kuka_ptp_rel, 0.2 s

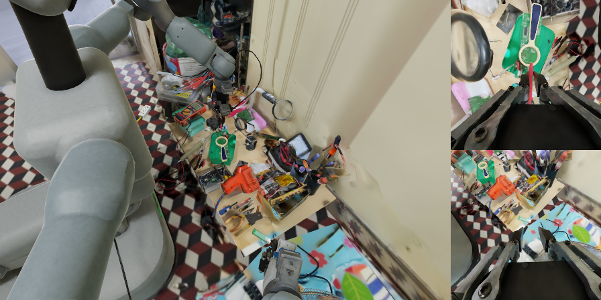R joints 4 -23 -68 112 51 -8 -40, 305 -406 256, 42 44 -80, 72 -69 0, 32. L joints -36 -48 103 -85 -36 14 54, 446 209 157, -14 -17 -98, -97 21 10, 10. Camera 92 -487 955, 30 54 -79, 88 -47 1

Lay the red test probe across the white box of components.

R: GRIP(34.0)
L: PTP_REL {A1 -0.36, A2 1.20, A3 -0.97, A4 -5.91, A5 -0.75, A6 5.47, A7 -3.36}
L: GRIP(0.0)
